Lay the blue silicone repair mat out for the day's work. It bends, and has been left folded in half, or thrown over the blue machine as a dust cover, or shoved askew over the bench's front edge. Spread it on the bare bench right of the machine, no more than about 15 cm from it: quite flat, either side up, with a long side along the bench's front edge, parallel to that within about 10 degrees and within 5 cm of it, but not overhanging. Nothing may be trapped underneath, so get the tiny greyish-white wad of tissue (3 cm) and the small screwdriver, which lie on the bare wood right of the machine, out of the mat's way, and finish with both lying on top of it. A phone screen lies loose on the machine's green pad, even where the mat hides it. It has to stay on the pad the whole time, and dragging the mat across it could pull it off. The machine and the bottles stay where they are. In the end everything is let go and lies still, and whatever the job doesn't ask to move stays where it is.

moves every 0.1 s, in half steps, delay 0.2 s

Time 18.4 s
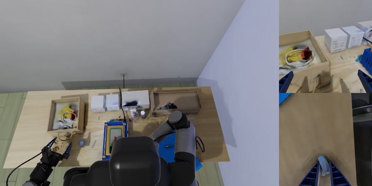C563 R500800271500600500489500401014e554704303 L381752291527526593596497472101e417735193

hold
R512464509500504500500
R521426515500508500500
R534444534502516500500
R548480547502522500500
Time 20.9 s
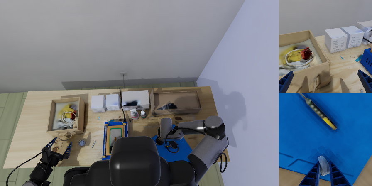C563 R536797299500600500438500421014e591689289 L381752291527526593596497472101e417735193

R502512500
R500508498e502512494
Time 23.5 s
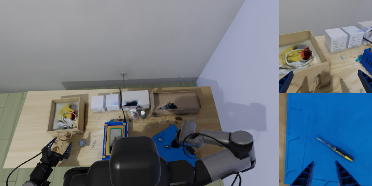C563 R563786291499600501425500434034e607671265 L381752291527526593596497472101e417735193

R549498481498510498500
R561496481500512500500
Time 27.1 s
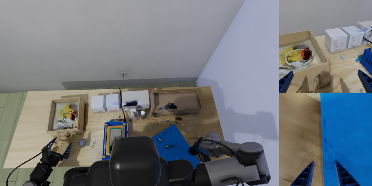C563 R592795281500600500413500450034e610667254 L381752291527526593596497472101e417735193

R498514502
R498512500
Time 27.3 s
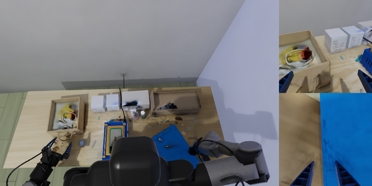C563 R592797281500600500413500450034e610668255 L381752291527526593596497472101e417735193

R498512500
R500512500
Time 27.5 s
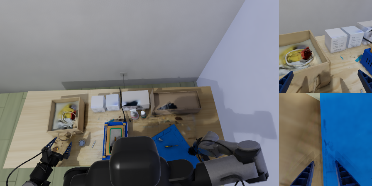C563 R592798281500600500413500450034e610669256 L381752291527526593596497472101e417735193

R500508502500500500466e502510494
R498502502500500500466e502508492
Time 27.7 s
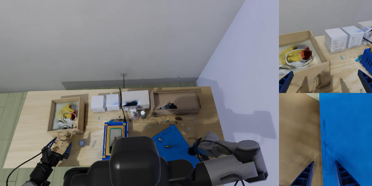C563 R592799281500600500413500450034e610669256 L381752291527526593596497472101e417735193

R498502498500500500480
R500502496500500500492
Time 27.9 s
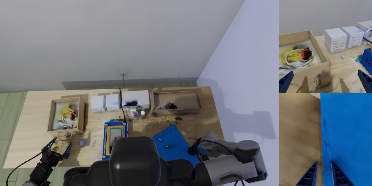C563 R592800282500600500413500450015e610670256 L381752291527526593596497472101e417735193

R500500498500500500492
R500500500500500500492
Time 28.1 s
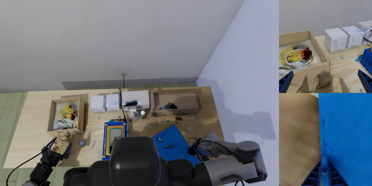C563 R592800281500600500413500450009e611671255 L381752291527526593596497472101e417735193

hold
hold
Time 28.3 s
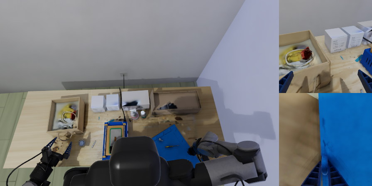C563 R592800281500600500413500450009e611671255 L381752291527526593596497472101e417735193

hold
hold
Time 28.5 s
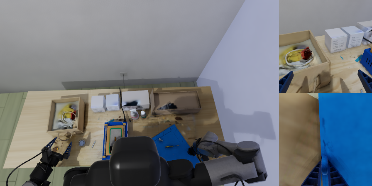C563 R592800281500600500413500450009e611671255 L381752291527526593596497472101e417735193

R489498527500484500492
R475496555500470500492
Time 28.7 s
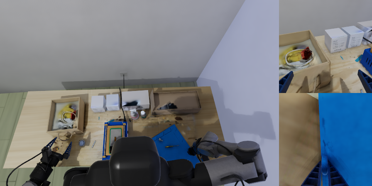C563 R592800281500600500413500451009e611671255 L381752291527526593596497472101e417735193

R464494574502464500492
R462494576504464502492
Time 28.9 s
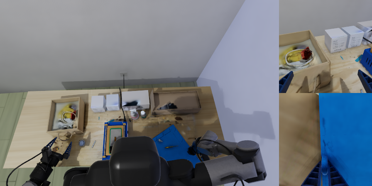C563 R591800283500600499417500444009e610672257 L381752291527526593596497472101e417735193

R460496574502464502492
R458496572502464500492
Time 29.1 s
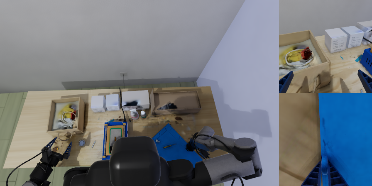C563 R587799290500600499425500433009e610674260 L381752291527526593596497472101e417735193

R452496572504464500492
R448498567502464502492
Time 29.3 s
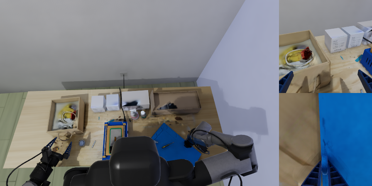C563 R584799296500600499435499424009e608676264 L381752291527526593596497472101e417735193

R447498563502464502492
R445498561502464500492
